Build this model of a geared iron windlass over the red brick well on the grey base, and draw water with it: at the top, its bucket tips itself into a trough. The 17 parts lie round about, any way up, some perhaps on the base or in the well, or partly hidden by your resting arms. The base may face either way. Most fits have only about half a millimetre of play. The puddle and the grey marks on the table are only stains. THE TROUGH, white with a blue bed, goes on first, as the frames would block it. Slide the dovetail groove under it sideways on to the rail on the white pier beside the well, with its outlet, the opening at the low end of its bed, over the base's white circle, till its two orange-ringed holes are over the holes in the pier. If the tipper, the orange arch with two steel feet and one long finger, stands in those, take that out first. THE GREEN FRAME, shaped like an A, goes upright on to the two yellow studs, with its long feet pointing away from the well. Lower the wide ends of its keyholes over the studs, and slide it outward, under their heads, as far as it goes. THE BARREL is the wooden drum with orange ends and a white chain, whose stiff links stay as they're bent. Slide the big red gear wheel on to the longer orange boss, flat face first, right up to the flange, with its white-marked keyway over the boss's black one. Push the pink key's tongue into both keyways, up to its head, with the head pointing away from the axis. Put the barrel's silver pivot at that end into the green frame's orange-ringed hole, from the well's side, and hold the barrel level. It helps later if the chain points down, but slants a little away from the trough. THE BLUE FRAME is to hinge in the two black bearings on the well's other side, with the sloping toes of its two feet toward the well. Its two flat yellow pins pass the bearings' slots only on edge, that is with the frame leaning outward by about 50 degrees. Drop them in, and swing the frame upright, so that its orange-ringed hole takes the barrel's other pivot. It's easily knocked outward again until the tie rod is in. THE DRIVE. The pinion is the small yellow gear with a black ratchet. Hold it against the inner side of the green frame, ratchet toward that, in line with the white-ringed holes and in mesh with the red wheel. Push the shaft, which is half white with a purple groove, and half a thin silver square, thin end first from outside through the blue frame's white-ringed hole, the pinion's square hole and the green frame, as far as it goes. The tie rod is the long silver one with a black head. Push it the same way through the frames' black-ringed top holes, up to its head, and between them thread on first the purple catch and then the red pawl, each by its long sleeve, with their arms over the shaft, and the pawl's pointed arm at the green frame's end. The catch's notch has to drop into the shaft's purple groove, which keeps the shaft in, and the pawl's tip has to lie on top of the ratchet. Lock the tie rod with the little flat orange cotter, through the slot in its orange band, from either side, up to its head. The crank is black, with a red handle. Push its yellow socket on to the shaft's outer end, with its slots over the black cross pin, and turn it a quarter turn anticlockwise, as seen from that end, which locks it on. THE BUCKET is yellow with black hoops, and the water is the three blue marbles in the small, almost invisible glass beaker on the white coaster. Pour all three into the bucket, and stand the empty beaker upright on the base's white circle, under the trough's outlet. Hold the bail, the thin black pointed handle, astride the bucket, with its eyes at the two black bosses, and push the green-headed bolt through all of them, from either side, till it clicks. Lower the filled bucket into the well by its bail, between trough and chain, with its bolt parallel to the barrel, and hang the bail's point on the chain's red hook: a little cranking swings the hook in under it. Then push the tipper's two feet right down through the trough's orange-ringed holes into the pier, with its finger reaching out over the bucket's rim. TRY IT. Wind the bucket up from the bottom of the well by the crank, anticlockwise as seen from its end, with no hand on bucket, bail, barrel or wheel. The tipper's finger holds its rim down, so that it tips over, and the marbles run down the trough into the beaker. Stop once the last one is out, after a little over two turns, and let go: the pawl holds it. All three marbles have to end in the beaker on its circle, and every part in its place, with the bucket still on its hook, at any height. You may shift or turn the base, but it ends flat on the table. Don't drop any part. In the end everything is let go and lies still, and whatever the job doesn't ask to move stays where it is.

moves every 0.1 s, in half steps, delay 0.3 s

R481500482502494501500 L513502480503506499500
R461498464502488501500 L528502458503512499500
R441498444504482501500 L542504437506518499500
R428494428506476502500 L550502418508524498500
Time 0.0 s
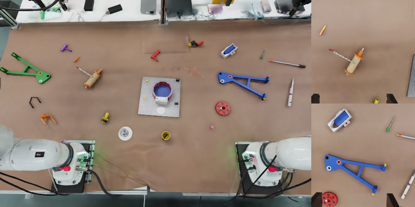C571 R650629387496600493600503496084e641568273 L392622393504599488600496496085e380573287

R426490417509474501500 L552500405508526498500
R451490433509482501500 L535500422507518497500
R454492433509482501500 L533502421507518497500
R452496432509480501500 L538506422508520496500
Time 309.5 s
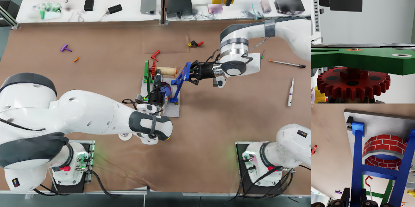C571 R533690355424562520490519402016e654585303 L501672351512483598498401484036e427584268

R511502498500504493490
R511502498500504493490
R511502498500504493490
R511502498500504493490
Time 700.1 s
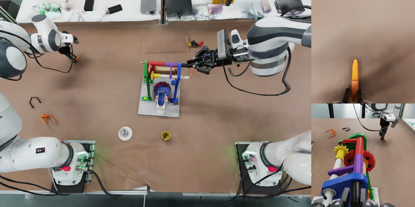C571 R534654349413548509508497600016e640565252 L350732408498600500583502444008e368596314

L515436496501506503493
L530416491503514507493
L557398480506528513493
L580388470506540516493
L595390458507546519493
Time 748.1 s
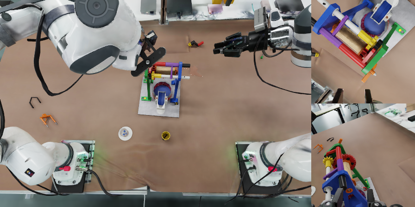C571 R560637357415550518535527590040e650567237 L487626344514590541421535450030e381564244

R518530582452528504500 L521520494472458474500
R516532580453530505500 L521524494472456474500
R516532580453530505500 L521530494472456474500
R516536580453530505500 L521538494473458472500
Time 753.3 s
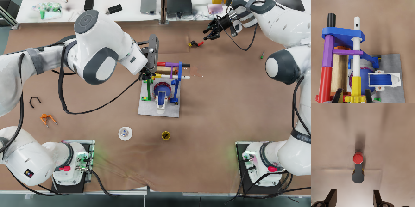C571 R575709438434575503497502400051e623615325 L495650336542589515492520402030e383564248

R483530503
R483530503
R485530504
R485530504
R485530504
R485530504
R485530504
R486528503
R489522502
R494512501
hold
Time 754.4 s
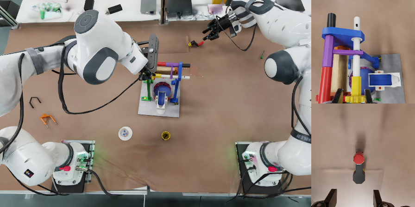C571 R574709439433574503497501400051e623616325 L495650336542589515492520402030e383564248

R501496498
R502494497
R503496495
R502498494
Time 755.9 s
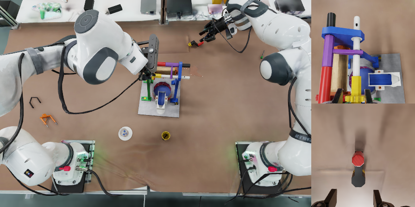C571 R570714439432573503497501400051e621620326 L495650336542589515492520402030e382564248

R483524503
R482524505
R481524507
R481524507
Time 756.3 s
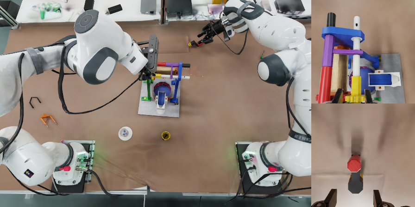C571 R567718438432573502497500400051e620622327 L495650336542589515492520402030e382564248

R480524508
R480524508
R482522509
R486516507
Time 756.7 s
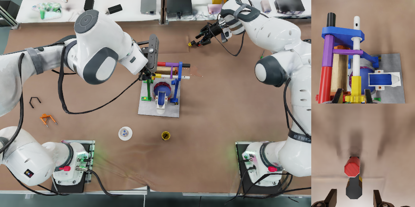C571 R565720438432574502497500400051e619624327 L495650336542589515492520402030e382564248

R487514508
R487514508
R490512508
R490512508
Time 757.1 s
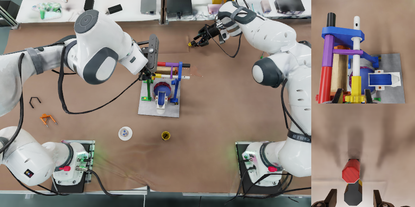C571 R562724438432574502498501400051e618627327 L495650336542589515492520402030e382564248

R488512507
R490510508
R493506507
R496504507
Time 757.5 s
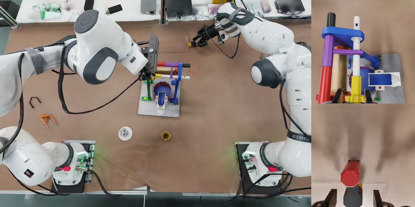C571 R561725438432574502498501400051e617628328 L495650336542589515492520402030e382564248

R498502506
R498502506
R498502506
R498502506
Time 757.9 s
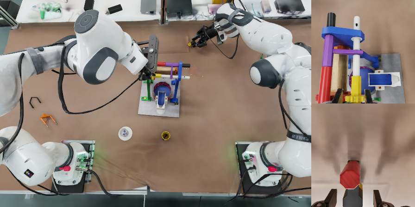C571 R560726438432574502498501400051e617629328 L495650336542589515492520402030e382564248

R498502506
R498502506
R499502504
hold
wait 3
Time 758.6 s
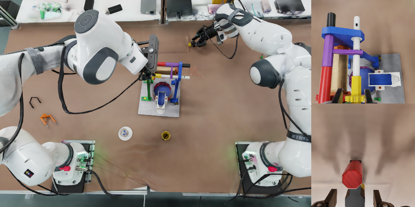C571 R560726439433574503496501400051e617629328 L495650336542589515492520402030e382564248

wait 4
R501500498500500500460
R501500498500500500460
R501500498500500500460
R501500498500500500466
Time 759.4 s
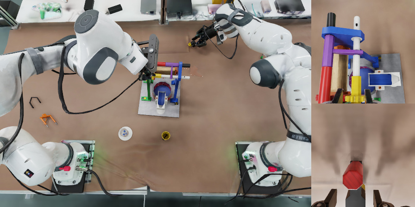C571 R560726439433574504496501400051e617629328 L495650336542589515492520402030e382564248

R501500498500500500474
R501500498500500500474
R501500498500500500474
hold
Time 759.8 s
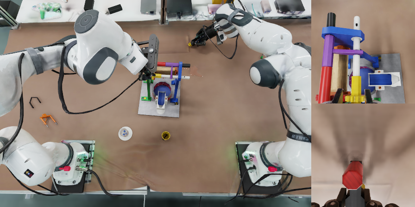C571 R560726439433574504496501400025e617629328 L495650336542589515492520402030e382564248

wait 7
R501480498
R501458498
R499434483493502503490
R500414464488506507490
R501396426477510513490
R501384390466512518490
R506384362459514525490
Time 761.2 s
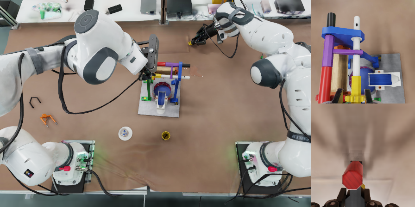C571 R560723440432573505495501400025e617627327 L495650336542589515492520402030e382564248

R507412385468510519490
R509416376467512521490
R507426382467512521490
R506428384464512522490
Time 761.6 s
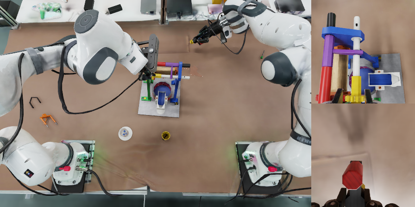C571 R560709430426568500488487402025e619613322 L495650336542589515492520402030e382564248

R508428387467512521490
R509428390467514521490
R507428392468514522490
R508430395468514522490
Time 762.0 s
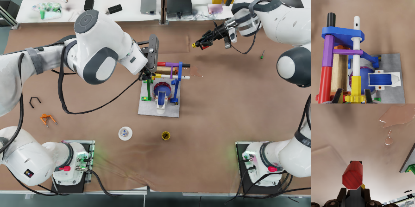C571 R561701415421560495483471406025e621600315 L495650336542589515492520402030e382564248

R508430395467514524490
R508430395467514524490
R507432399470514523490
R507432399470514523490
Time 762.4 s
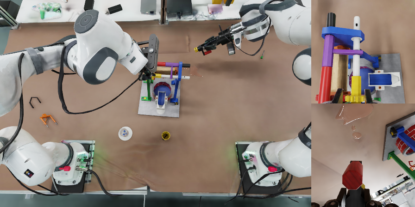C571 R561695401415552493480455413025e624590309 L495650336542589515492520402030e382564248

R506430398469514525490
R505430402470514523490
R505430402470514523490
R502430403469514525490
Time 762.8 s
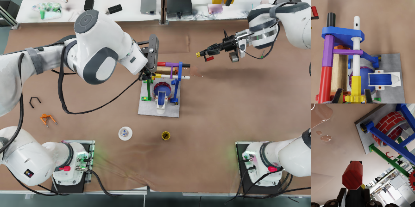C571 R562689388410542493479441422025e627583301 L495650336542589515492520402030e382564248

R502432407470514523490
R500432406470514523490
R500432406470516523490
R500432411470514523490
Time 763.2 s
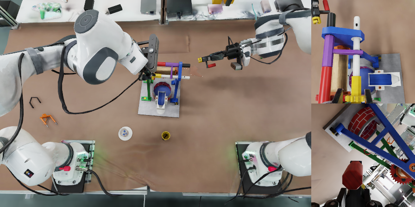C571 R562683374405532494480428434025e630577294 L495650336542589515492520402030e382564248

R496430408470514523490
R495428407470516523490
R493430413472516524490
R488428410472516524490
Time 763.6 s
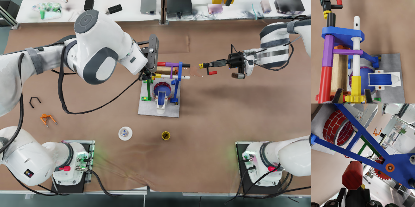C571 R561679361403522497483417447025e633573285 L495650336542589515492520402030e382564248

R482428411472514524490
R482432423476512522490
R476434431478510519490
R474436442481510518490
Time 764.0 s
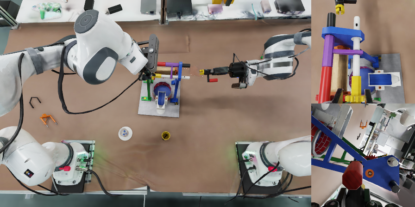C571 R559674349401513502487409462025e635569276 L495650336542589515492520402030e382564248

R471438449484508516490
R478448464489504512490
R478454476493502510490
R477458487494502508490
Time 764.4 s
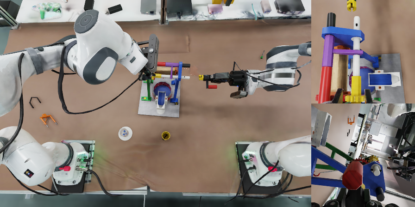C571 R556670340400506507492404472025e637567268 L495650336542589515492520402030e382564248

R474462492496502507490
R477466494498500506490
R478468497
R479470503
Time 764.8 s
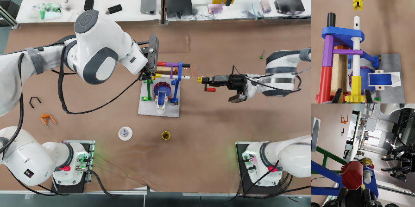C571 R552667335400503509495403478025e638566263 L495650336542589515492520402029e382564248

R478470504
R475472505
R476472508
R480474508
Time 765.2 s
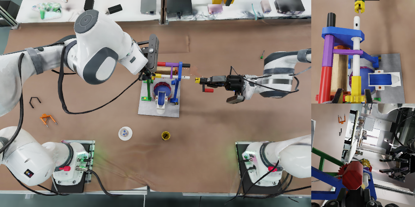C571 R550666334400501510497402478025e637566263 L495650336542589515492520402029e382564248

R486474510
R489472512
R489472512
R489472512
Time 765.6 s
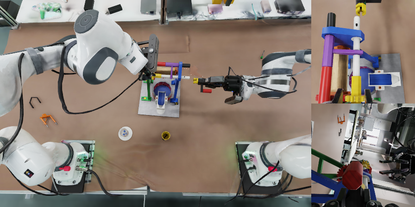C571 R548666333400501510497402479025e637566263 L495650336542589515492520402029e382564248

R491472511
R491472511
R491472511
R491472511
R491472511
R492476509
R494482506
R498490503
R499496502
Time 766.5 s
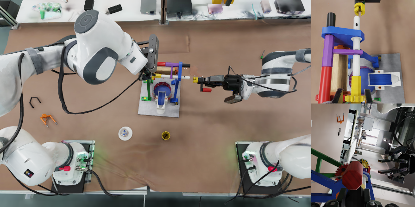C571 R547664334400501510497402478025e637566262 L495650336542589515492520402029e382564248

hold
hold
hold
R497498501
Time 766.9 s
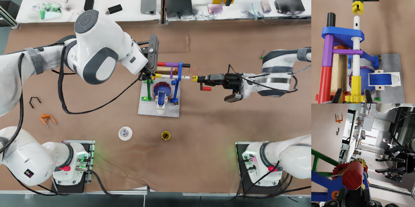C571 R546663334400500509498403478025e637565261 L495650336542589515492520402029e382564248

R494498501
R493498503
R492498502
R492500502497500501490
R492500502
R492500502
R492502504
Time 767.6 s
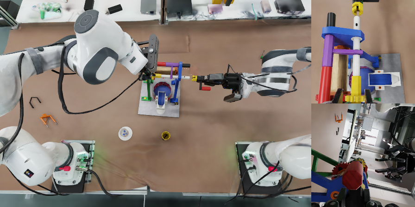C571 R546662335400500509498402478025e637565261 L495650336542589515492520402029e382564248

R492502504
R492502504
R492504504
R495504504
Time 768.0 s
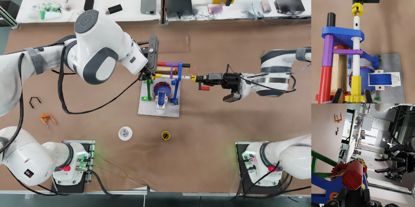C571 R545662335400500510498402479025e637565261 L495650336542589515492520402029e382564248

R496504502
R498506503
R498506503
R498506503
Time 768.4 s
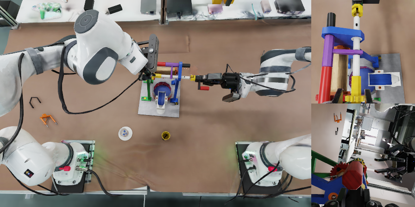C571 R544662335400500510498402479025e637565261 L495650336542589515492520402029e382564248

R498506503
R498506503
R498506503
R498506503
R498506503
R498506503
R499506502
R499506502
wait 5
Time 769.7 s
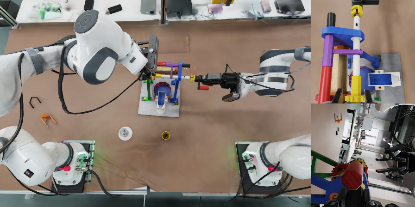C571 R544662335400500510498402479025e636566262 L495650336542589515492520402029e382564248

R498500499
R497498501
R496498499
R494500501
R493500500
R494500501
R494502501
R494502501
R494502501
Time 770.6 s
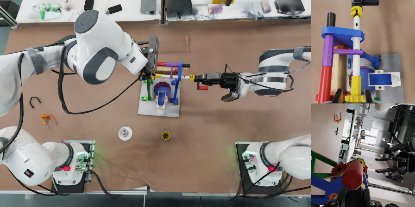C571 R543662335400500509498402479025e636566262 L495650336542589515492520402029e382564248

R496502499
R494500501
R494500501
R493500500
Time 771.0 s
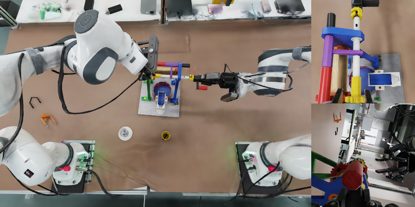C571 R542662335400500509498402480025e636566263 L495650336542589515492520402029e382564248

R493500500
R493500500
R493500500
R494500498
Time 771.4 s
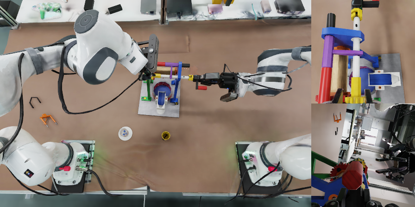C571 R542662335400500509498402480025e636566263 L495650336542589515492520402029e382564248

R496500499
hold
hold
hold
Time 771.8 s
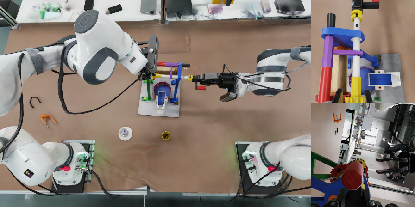C571 R541663335400500510498402480025e635566263 L495650336542589515492520402029e382564248

R496498499
R494498498
R493498500
R491498499
R490498501
R490500501
R490500501
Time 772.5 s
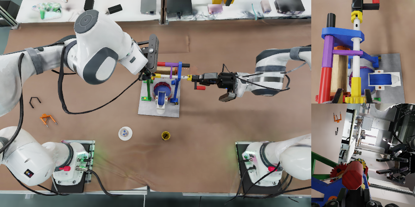C571 R540662336400500510498402480025e635566263 L495650336542589515492520402029e382564248

R490498501
R490498501
R491498499
R491500499
